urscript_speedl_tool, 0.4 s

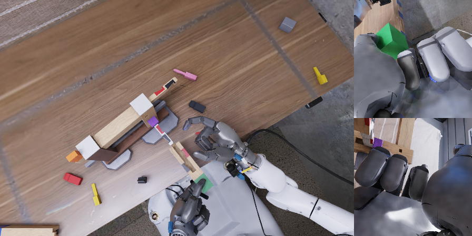R 34 560 59, -83 -50 -24, 38 -19 -90, 56, tips -27 -131 240, -25 -194 239, -4 -138 138, 19 -142 130, 32 -145 124. L 74 679 -45, 68 4 73, 1 100 -7, 39, tips -50 144 230, -49 191 231, -18 138 131, 4 142 127, 22 144 123. Camera 768, 0 98 21, 100 0 0

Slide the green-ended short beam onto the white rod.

speedl(in_tool([0.000, 0.000, 0.000, 0.00, 0.00, 0.00]), a=5) # right
rq_move(99) # right
set_thumb([0.000, 0.000, 0.000]) # right
set_index([0.000, 0.000, 0.000]) # right
set_middle([0.000, 0.000, 0.000]) # right
set_ring([0.000, 0.000, 0.000]) # right
set_little([0.000, 0.000, 0.000]) # right
speedl(in_tool([-0.003, 0.000, 0.003, 0.00, -0.06, -0.04]), a=5) # left
rq_move(255) # left
set_thumb([0.000, 0.000, 0.000]) # left
set_index([0.000, 0.000, 0.000]) # left
set_middle([0.000, 0.000, 0.000]) # left
set_ring([0.000, 0.000, 0.000]) # left
set_little([0.000, 0.000, 0.000]) # left
